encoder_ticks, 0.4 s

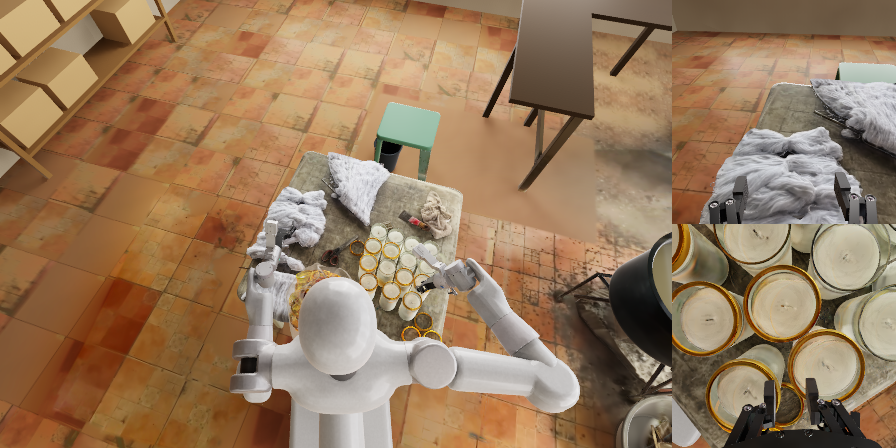R joints 117 98 -131 -124 65 60 20, 308 -312 210, 22 24 -94, 59 -80 -7, 25. L joints 0 9 1 -102 -9 26 -7, 567 216 242, 96 -15 -24, -15 -99 2, 71. Camera -113 5 1454, 49 0 -87, -2 -100 -1
3377,3163,555,641,2786,2730,2270,25,2042,2155,2060,888,1940,2344,1974,71

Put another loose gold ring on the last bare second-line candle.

3200,3287,679,576,2632,2674,2386,23,2042,2155,2060,888,1940,2344,1974,71
